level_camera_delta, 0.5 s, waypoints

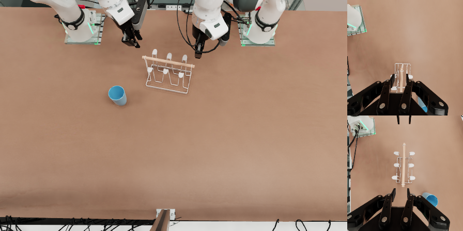R -153 755 597, 27 96 -5, -20 1 -98, 40. L 105 751 541, 1 100 0, -19 0 -98, 39. Camera 1039, 0 95 33, 100 0 0

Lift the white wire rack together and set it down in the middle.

R500500500500500500499 L496499500500500501499
